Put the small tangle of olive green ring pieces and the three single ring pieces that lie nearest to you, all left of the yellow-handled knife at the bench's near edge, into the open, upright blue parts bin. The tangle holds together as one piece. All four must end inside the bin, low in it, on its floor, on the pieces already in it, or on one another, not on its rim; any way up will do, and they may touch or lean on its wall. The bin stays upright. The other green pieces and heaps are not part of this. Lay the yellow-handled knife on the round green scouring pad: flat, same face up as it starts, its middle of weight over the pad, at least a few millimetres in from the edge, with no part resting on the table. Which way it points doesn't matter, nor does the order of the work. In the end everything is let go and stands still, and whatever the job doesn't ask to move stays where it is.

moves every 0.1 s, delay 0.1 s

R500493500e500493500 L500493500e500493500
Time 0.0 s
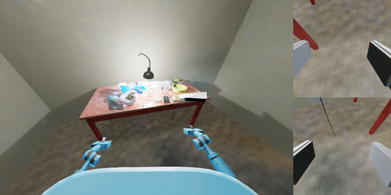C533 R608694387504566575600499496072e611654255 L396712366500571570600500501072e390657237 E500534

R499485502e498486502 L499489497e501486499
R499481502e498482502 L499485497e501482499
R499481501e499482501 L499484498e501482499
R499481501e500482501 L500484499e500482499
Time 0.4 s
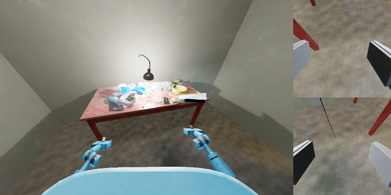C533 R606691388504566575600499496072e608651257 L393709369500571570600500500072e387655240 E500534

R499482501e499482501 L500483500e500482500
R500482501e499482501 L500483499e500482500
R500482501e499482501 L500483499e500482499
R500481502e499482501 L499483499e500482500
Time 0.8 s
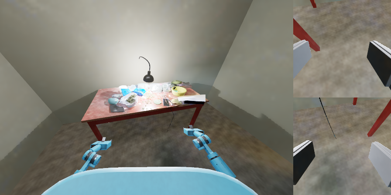C533 R609692393503566575600499497072e613653262 L397710371499571570600500502072e392657242 E500534

R499481502e499482502 L499482499e500482500
R499481501e499482501 L500482500e500482500
R499482501e499482501 L500483500e500482500
R499482501e499482501 L500483499e501482500
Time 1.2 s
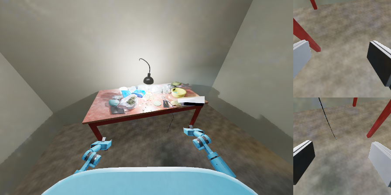C534 R608696387504566575600499496072e610657256 L395714366499571570600500501072e390660237 E500534

R500481501e499482501 L500483499e501482500
R500481501e500482501 L500483500e500482500
R499482501e499482501 L499482500e500482500
R499482501e499482501 L499482499e500482500
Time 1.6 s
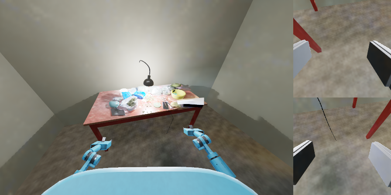C533 R607693387504566575600499496072e610654256 L395711366499571570600500501072e389657237 E500534

R499481501e499482501 L500483499e500482499
R499481501e499482501 L500483499e500482500
R500481502e499482501 L500483500e500482500
R500482501e499482501 L500483500e500482500
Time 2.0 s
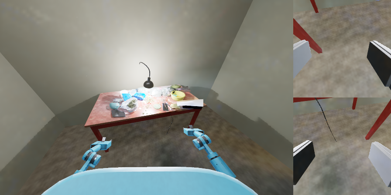C533 R604694387504566575600499496072e607656256 L392712367499571570600500501072e386659238 E500534

R499488501e499488501 L500488499e500488500
R499495501e499495501 L499495499e500495499
R500498502e499498501 Le501499500
R500498501e499499501 Le501499500
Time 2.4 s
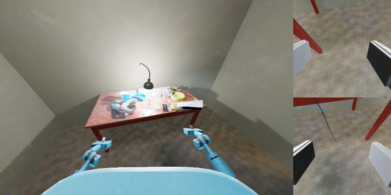C533 R607694390504566575600499496072e609655258 L394712370500571570600500501072e388658241 E500534

R499499501e499499501 Le500499500
Re499499501 Le500499500
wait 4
R490497493498505502477 L510495493497503501488
R480496485496509504477 L520489487494507503488
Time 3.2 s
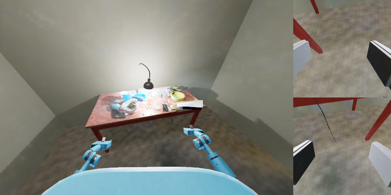C533 R607694388507568573600500491062e606655258 L396711368500573569600500499065e388658241 E500534

R464493476494513508488e471502497 L533482479491512504495
R457492468492517509500e462501498 L541478473488514505500
R451489465491519509500 L546474470487516506500
R448489464491520511500 L549472470487517506500
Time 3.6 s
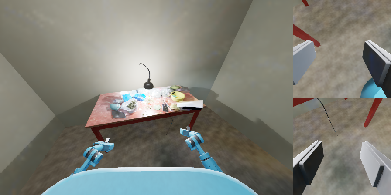C533 R591690376515576563594509466049e591655258 L411703356506584554597507479060e388658246 E500534

R446489464491520511500e454492504 L549472471487517506500
R447489463490520510500e462490507 L549472471487517506500
R449488465491520509500 L550471471487517506500
R448488465491520510500 L550471470486517506500
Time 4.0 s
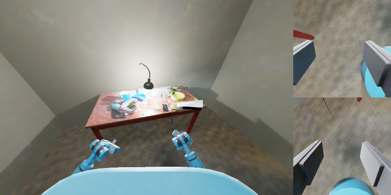C533 R570687359520587545576515437049e572652260 L431693342507594532588509453060e396657259 E500534

R447489463490520511500e479489513 L549471471487517506500
R448489464490520511500e497492521 L550471471487517506500
R452488465491519509500 L547474472487516505500
R451488465491519509500 L544475474488514504500
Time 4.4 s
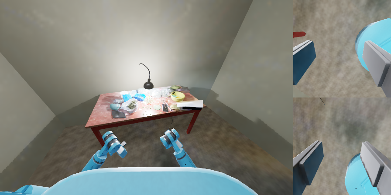C533 R548683343516595525549515414049e563648266 L451682328504599511573504432060e411653273 E500534

R450489464491520510500e499490524 L533481481491511504500e527485523
R451489465491520509500e501490524 L525486487494508503500e515488519
R456489467491518508500 L511492494498504502500
R458489470492516508500 L503497499
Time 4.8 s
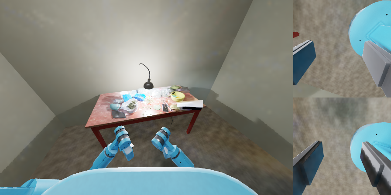C533 R527679327507599507518506402049e562644273 L462675322500600501563500423060e421648281 E500534

R467492477494512507500e500493513
R478494484496508504500 Le492498507
R489497492498504502500 Le492498507
R497499498e502499503
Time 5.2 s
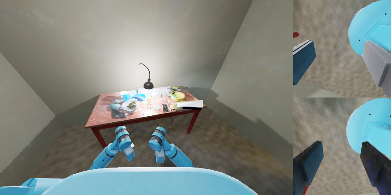C533 R516677320500600500504500400049e561642277 L462676322500600500564501423060e421648282 E500534

Re503499504
hold
hold
B505498501
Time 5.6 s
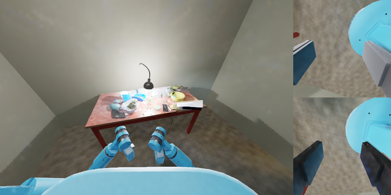C533 R516676319500600500505500400049e562642278 L462676322500600500564501423060e420648283 E500534

B509496502
B514495503
B517493504
B518492503
B518492504
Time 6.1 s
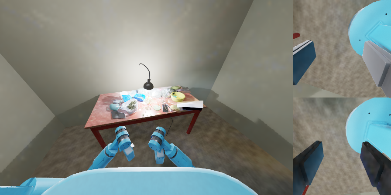C533 R518677322500600500505500400049e564642280 L463676324500600500564501423060e422648284 E500534

B518492504
B518492504
B518492504
B518492504
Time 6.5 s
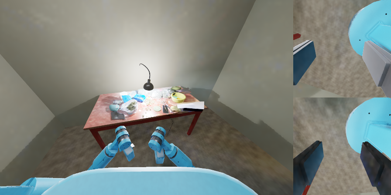C533 R518677319500600500505500400049e564643278 L464677321500600500564501423060e422649281 E500534

B518492504
B518492504
B518492504
B518492504
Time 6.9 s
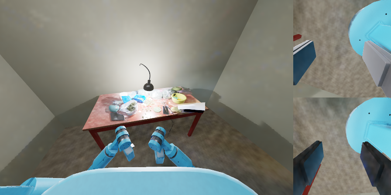C533 R520674320500600500506500400049e566639279 L466673321500600500565501424060e425645282 E500534

B518492504
B518492504
B518492504
B518492504
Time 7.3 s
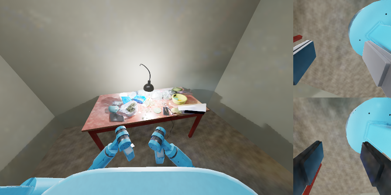C533 R519679318500600500506500400049e565644277 L464678319500600500565501424060e424650279 E500534

B518492504
B518492504
B517492504
B517492504
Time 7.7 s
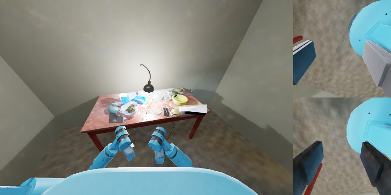C533 R516676318500600500506500400049e562641277 L461675320500600500565501424060e420647280 E500534

B517492504
B518492504
B518492504
B518492504
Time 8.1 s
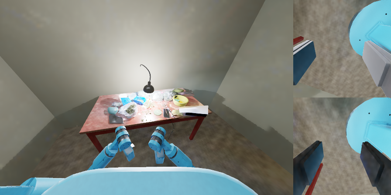C533 R519676320500600500505500400049e565641279 L465675322500600500564501423060e423647283 E500534

B518492504
B518492504
B518492504
B518492504
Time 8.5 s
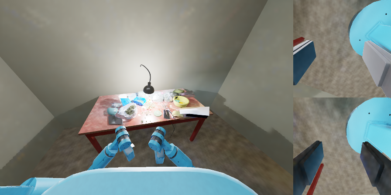C534 R519679319500600500506500400049e566645278 L465679321500600500565501424060e424651281 E500534

B518492504
B518492504
B518492504
B518492504
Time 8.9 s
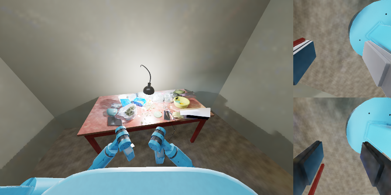C533 R519676319500600500506500400049e565641278 L464675321500600500565501424060e423647281 E500534

B518492504
B518492504
B518492504
B518492504
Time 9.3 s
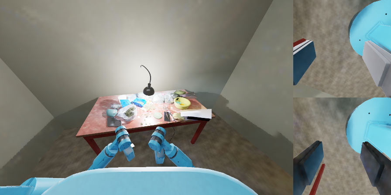C533 R520678320500600500506500400049e566643279 L465677322500600500565501424060e424649282 E500534

B518492504
B518492504
B518492504
B518492504
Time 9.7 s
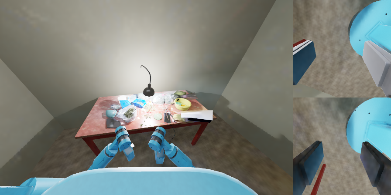C533 R519678318500600500506500400049e565643277 L465677320500600500565501424060e424649280 E500534

B518492504
B518492504
B518492504
B518492504
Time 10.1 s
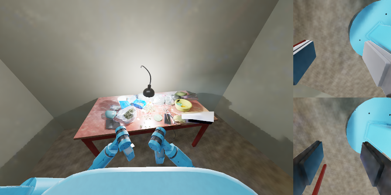C533 R514679316500600500506500400049e560644275 L460678318500600500565501424060e419650278 E500534

B518492504
B517492504
B517492504
B517492504
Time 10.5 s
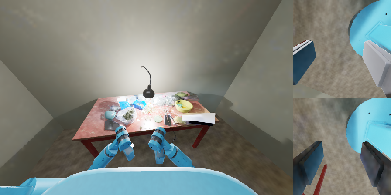C534 R519678318500600500505500400049e565643276 L465677320500600500564501423060e424649280 E500534

B518492504
B518492504
B518492504
B518492504
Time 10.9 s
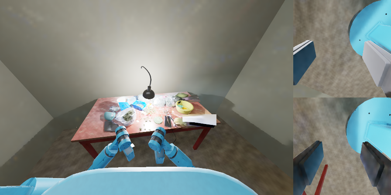C534 R517679317500600500506500400049e563644276 L463678319500600500565501424060e422650279 E500534

B518492504
B518492504
B518492504
B518492504
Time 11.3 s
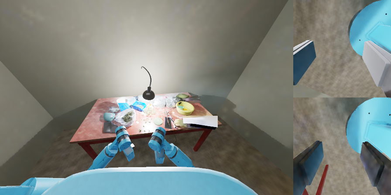C533 R517675319500600500505500400049e562641278 L462675321500600500564501423060e421647282 E500534

B518492504
B518492504
B518492504
B518491504
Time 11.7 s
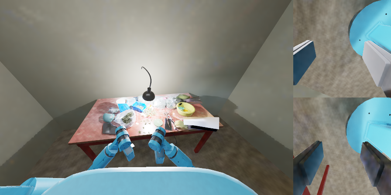C533 R516677318500600500505500400049e562642277 L462676321500600500564501423060e420648281 E500534

B518491504
B518491504
B518492504
B518492504
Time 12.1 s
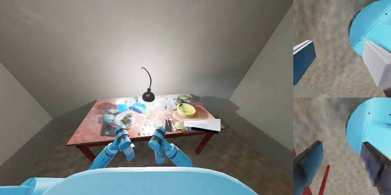C533 R517680317500600500506500400049e564645276 L463679319500600500565501424060e422651279 E500534

B517492504
B517492504
B517492504
B518492504
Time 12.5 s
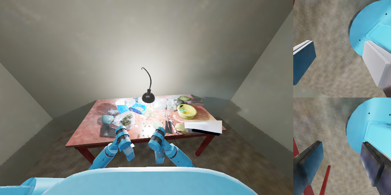C533 R520676318500600500505500400049e565641277 L465675320500600500564501423060e424647281 E500534

B518492504
B518492504
B518492504
B518492505
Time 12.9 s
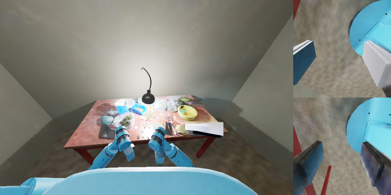C534 R518679321500600500504500400049e563644279 L463678323500600500563501423060e422650284 E500534

B518492504
B518492504
B518492504
B518492504
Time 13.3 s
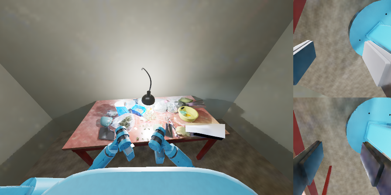C533 R517678320500600500506500400049e563643279 L463677322500600500564501424060e422649282 E500534

B518492504
B518492504
B518492504
B517492504
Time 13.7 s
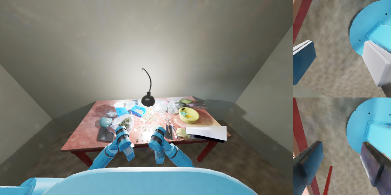C534 R517677320500600500506500400049e563642279 L462676322500600500565501424060e421648282 E500534

B517492504
B517492504
B518492504
B518491504
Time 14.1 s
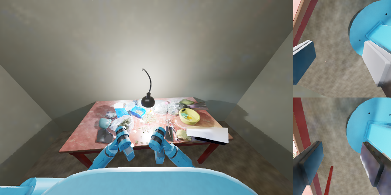C534 R517679320500600500506500400049e563644279 L463678322500600500564501424060e422650282 E500534

B518491504
B518491504
B518492504
B518492504
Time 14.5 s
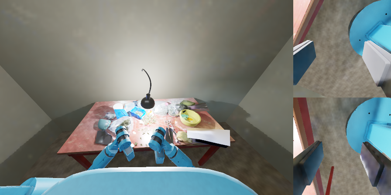C533 R515678317500600500505500400049e561643276 L461677319500600500564501423060e420649279 E500534

B518492504
B518492504
B518492504
B518492504
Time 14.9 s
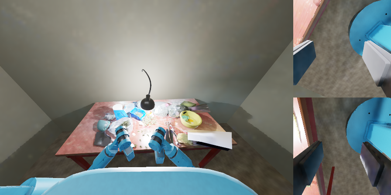C533 R517672320500600500505500400049e563637278 L462671322500600500564501423060e421643282 E500534

B518492504
B517492504
B517492504
B517492504
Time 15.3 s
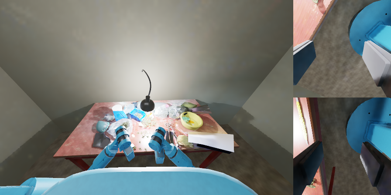C534 R517677317500600500505500400049e563642276 L463676319500600500564501423060e421648280 E500534

B518492504
B518492504
B518492504
B518491504
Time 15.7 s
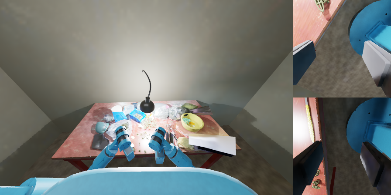C533 R519676319500600500505500400049e565642278 L465676321500600500564501423060e423648282 E500534

B518491504
B518491504
B518492504
B518492504
